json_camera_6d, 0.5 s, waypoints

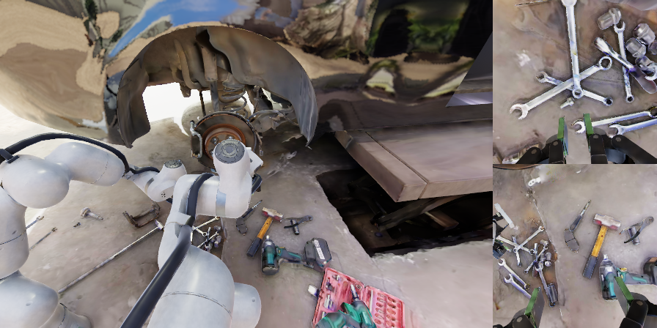R -25 104 827, 3 39 92, 100 -2 -3, 88. L -298 273 1138, 0 80 60, 61 48 -63, 25. Camera 980, 0 -79 -61
{"right": {"position": [-0.025, 0.104, 0.827], "rotation": [-0.010, -0.920, 0.392, 0.999, -0.023, -0.028], "gripper": 0.088}, "left": {"position": [-0.298, 0.273, 1.138], "rotation": [0.793, -0.368, 0.485, 0.609, 0.479, -0.632], "gripper": 0.025}}

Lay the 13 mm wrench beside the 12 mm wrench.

{"right": {"position": [-0.026, 0.104, 0.827], "rotation": [-0.010, -0.920, 0.392, 0.999, -0.023, -0.028], "gripper": 0.088}, "left": {"position": [-0.222, 0.287, 1.195], "rotation": [0.794, -0.360, 0.490, 0.608, 0.486, -0.628], "gripper": 0.024}}
